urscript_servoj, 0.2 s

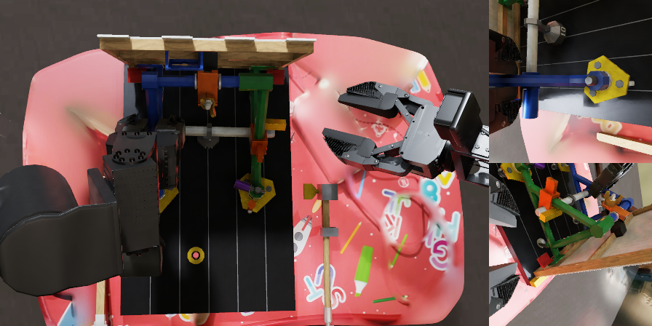R joints -9 -40 18 -88 -15 11 50, 472 -188 124, 38 75 -55, 89 -46 0, 45. L joints -62 37 -94 -105 -67 -6 -69, 460 74 123, 50 -1 -86, 1 100 0, 14. Camera 301 7 858, 14 -8 -99, -1 -100 8
servoj([-0.1520, -0.6952, 0.3180, -1.5293, -0.2552, 0.1998, 0.8809]) # right
rq_move(114) # right
servoj([-1.0761, 0.6525, -1.6424, -1.8269, -1.1669, -0.1090, -1.1985]) # left
rq_move(211) # left

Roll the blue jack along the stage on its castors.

servoj([-0.1617, -0.7170, 0.3364, -1.5708, -0.2322, 0.2590, 0.8890]) # right
rq_move(117) # right
servoj([-1.0774, 0.6491, -1.6442, -1.8232, -1.1680, -0.1136, -1.1928]) # left
rq_move(163) # left
